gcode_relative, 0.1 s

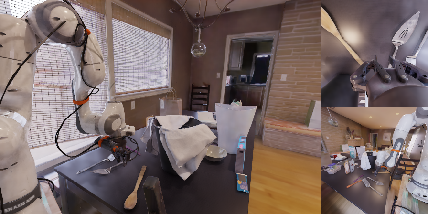R 415 85 57, 11 3 -99, -17 99 2, 48. Camera 14 -598 537, 70 69 -21, 70 -71 2

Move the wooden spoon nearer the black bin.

G91 G1 X-2.8 Y-9.8 Z-0.4 A-0.2 B0.5 C1.1 S52.9
